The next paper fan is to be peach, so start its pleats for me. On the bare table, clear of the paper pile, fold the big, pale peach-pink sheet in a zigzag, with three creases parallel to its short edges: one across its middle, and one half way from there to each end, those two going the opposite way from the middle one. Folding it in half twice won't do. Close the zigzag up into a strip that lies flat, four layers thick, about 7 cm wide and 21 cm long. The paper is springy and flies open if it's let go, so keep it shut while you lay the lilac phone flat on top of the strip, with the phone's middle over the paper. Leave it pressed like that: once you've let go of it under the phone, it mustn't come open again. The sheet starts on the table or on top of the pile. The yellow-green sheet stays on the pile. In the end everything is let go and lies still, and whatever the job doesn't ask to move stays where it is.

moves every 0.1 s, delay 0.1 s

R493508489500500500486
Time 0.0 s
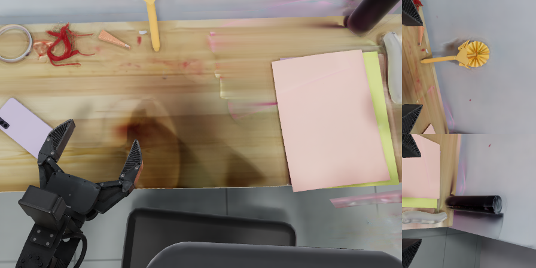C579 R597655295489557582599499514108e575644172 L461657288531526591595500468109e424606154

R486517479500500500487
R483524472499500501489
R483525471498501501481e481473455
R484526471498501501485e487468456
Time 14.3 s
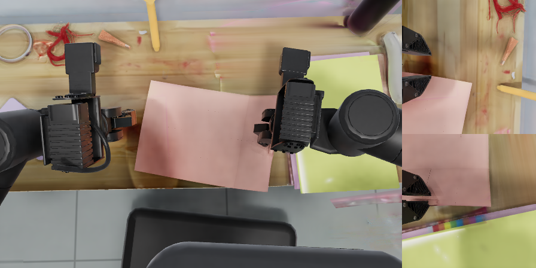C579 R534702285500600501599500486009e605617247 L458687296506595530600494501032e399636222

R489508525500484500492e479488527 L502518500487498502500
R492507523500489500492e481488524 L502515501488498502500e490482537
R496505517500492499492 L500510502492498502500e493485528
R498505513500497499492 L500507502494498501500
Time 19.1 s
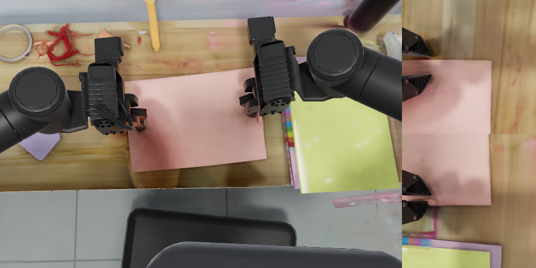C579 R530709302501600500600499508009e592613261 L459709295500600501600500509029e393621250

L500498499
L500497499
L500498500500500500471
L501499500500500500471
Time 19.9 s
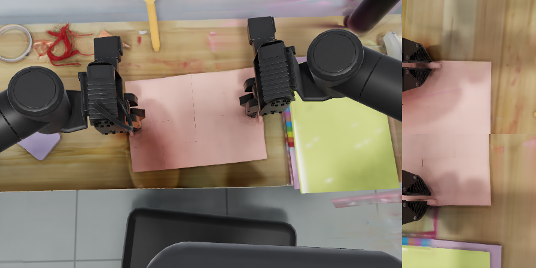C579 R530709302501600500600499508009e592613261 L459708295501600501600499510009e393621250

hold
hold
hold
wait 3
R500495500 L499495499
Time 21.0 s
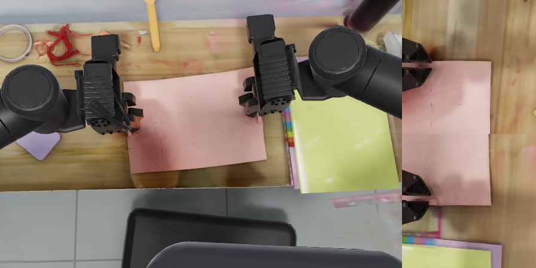C579 R529706301501600500600499509009e592612262 L459705294500600501600499509009e392619250

R496492501 L505491503e498492508
R494494500 L507493502e499492510
R492494500 L506494502
R489492499 L510492502
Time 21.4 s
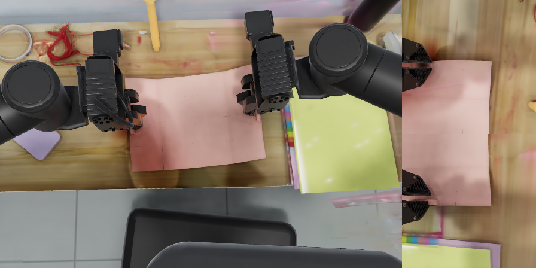C579 R528703301501600500600499508009e592611262 L461701295500600501600499510009e392617253

R485489499e494491508 L515489502
R482489499e492490509 L518489503
R484491500 L517491503e506497514
R487494498 L515493503e505493515
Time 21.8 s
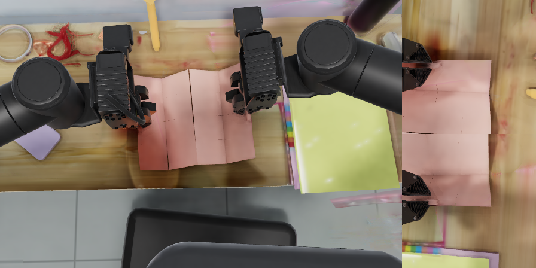C579 R522699301500600500600500508009e590609265 L467698295500600501600499510009e394619255

R492497498 L508495503
R493498499 L507497502
R492498499e495491506 L508498501
R492498499e495489507 L508498501e503494510
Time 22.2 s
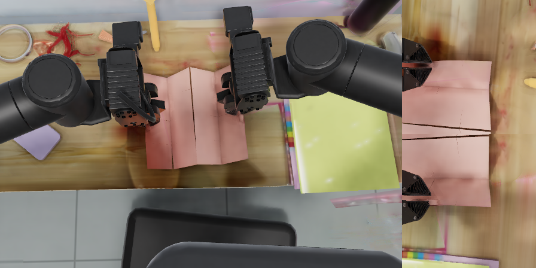C579 R518697300500600500600500508009e587608266 L471696296500600501600499509009e396617259

R495498501 L507499502e502491511
R494499499 L505498503
R493500499 L506498502
R494500499 L506498501
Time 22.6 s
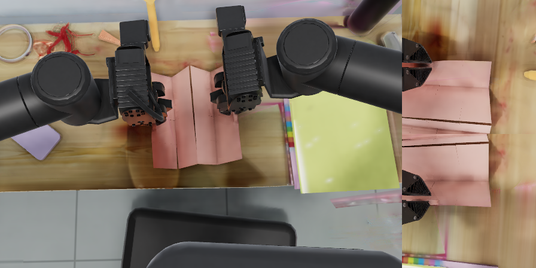C579 R515697300500600501600500509009e585606268 L474696296501600501600499509009e397616262

R497500499e497494504 L503499501e501494507
Re499494503 Le500493506
L498499502
hold
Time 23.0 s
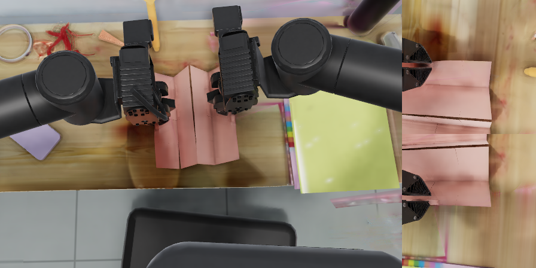C579 R514696300501600500600499508009e584605269 L475696296501600501600499509009e398615264

hold
hold
hold
R492501499500500502492 L508500501501500498492
R485502498500500504492 L515500502501500496492
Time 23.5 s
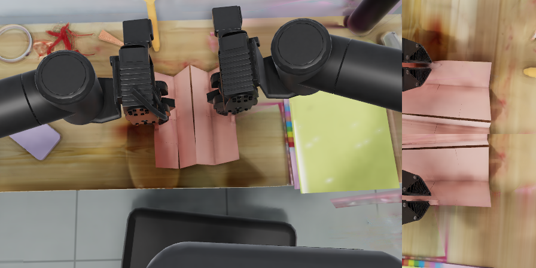C579 R513697300500600500600500508009e585605269 L475695296501600501600499510009e397615263

R487504498499500511492 L518498502501500489492
R492504499497500517492 L516497502502500484492
R504506500497501518492 L511494502502500483492e482487488
R506507501498501518492 L513491501502500482492e484487488
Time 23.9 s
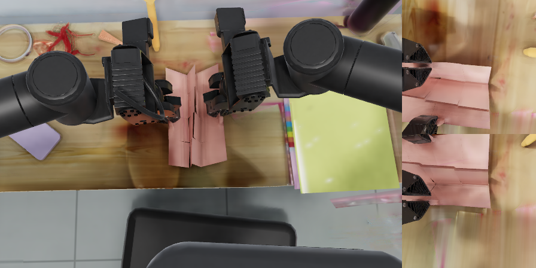C579 R508697300481598499598519509009e589606266 L483694297520598503598480509009e395613261

R509508500497501517492 L515490503503500483492
R510507500497501517492 L518491502503500483492
R510508501497501517492 L521494502502500482492
R509509500497501517492 L522497503502500482492
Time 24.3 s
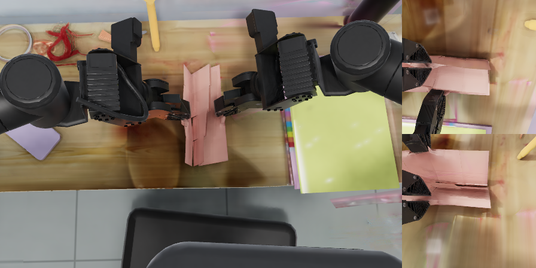C579 R509699300455589496589545509009e598608260 L491690298546589506588454508009e390610257

R508509501498501514492 L521502504502500483492
R509509500498501511492 L521506503502500483492
R506508500498500507492 L520511503502500486492
R506508500499500503492e500509495 L519514502501500489492
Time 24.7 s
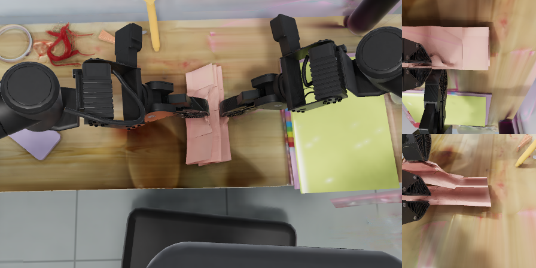C579 R511702300438578495578562507009e601610256 L501690299568573508573432506009e390612255

R503504499499500501514e500507496 L514512500500500494492
R500502497499501501510 L508511500
R501501499500500500507 L505507502499500503492
R503501499 L504505501499500506492
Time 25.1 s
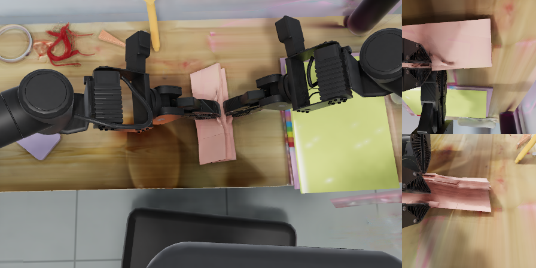C579 R512703300437577495577564507016e601612255 L506694299572568508568427506009e393617256

R511498500 L506504502499500510492e510510505
R519496502 L508506501499500512492e515513508
R520494498507500496500 L512506501498500513492
R515492492514499492500 L512509501498500515492
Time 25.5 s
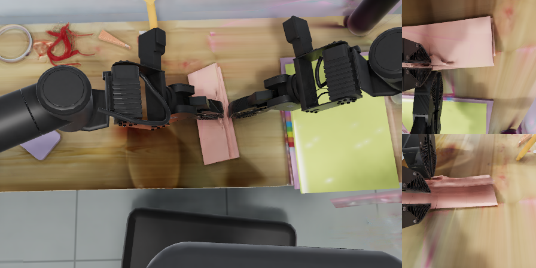C579 R517703300438578496578562508017e604610253 L508697299560580507580440507009e399621259

R507491481516498492500 L512509503498500516492
R503492478516498492500 L509511502498500517492
R499493475515497492496 L508510502498500517492
R495493474515497492500 L507509502498500517492
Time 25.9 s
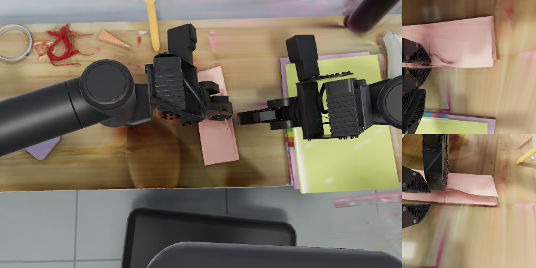C579 R520699296449585514585547523017e614609244 L511702299537593505592462509009e410625265

R492495472515497491492e507513479 L506507502498500516492
R491497472515498491493e502517481 L504505502498500514492
R486499473515498492488 L503504501499500510492
R485502474515497492491 L502503502500500508492
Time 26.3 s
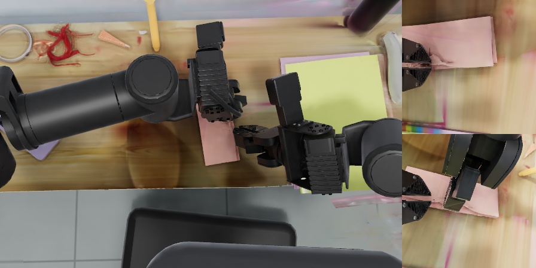C579 R518697288462586535590526535006e615614237 L513704300516599502598484509009e422628271

R481506475514497492500 L500503501500500505492
R480509478514497492500
R480513483509498495500 L499501502e498489509
R483515488504499497500 L499500502e498487511
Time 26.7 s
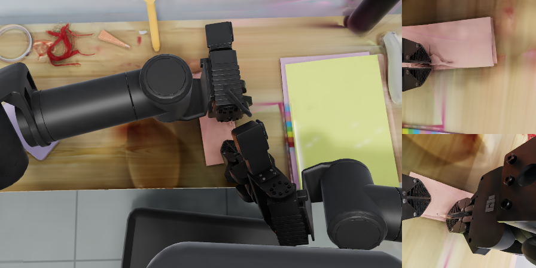C579 R511698282471580552591506542000e610623235 L513705299511599502599489509009e426628273

R489513495503499497500 L498499503
R491510496503499498500
R494507497e492511495
R498508497e495508494 Le498489509
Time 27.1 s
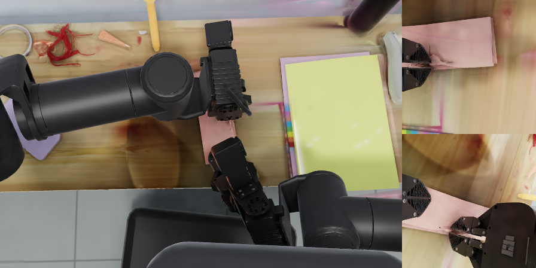C579 R506702280473578556590500543000e604628236 L513705300510599503599490509009e426626275

R500508499 Le498488510
R501507500 L498500502
R500506499
R501507499
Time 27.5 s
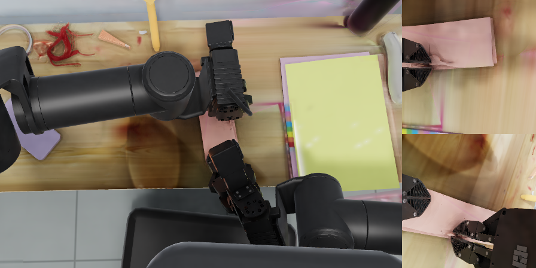C579 R506705280473578556590500543000e603630234 L513705300510599503599489509009e426623277

R501506498
R501505499 Le499489508
R500504499 Le499490507
R500503499 L498499501
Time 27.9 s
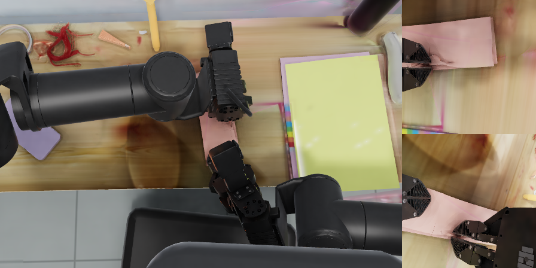C579 R506706280473578556590500543000e603630234 L513705300511599502599489509009e426622278

R500502498
R501502498
R501502498
hold
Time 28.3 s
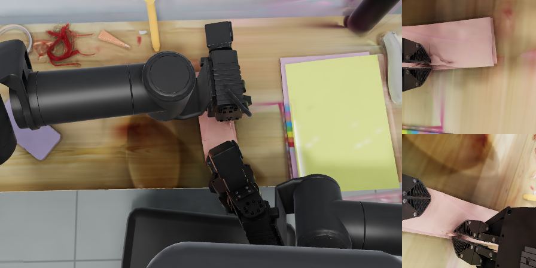C579 R506707280473578556590500543000e603631234 L513705300510599502599489509009e426621278

R501502499
R501503500
R501504500
R501504499
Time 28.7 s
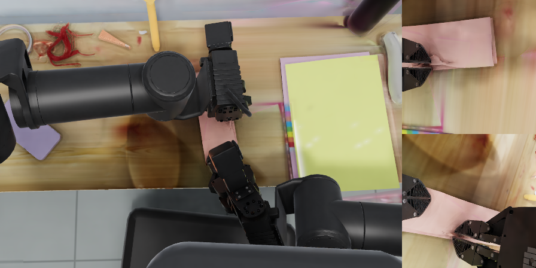C579 R506707280473578556590500543000e603631234 L513705300510599502599489509009e426621279

R500500500
hold
hold
hold
